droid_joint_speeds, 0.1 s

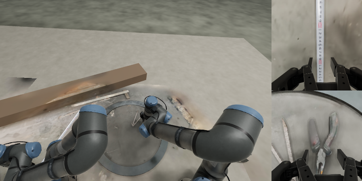R joints -45 -105 -120 -45 90 83, 437 -129 32, 0 0 -100, -62 -79 0, 61. L joints 14 -49 -156 -65 90 118, 84 589 51, 0 0 -100, -26 -97 0, 40. Camera -44 -27 977, 66 0 -75, 4 -100 3

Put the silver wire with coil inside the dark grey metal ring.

[0.00, 0.05, 0.04, -0.09, 0.00, 0.00, 0.30, 0.00, 0.00, 0.00, 0.00, 0.00, 0.00, 0.54]
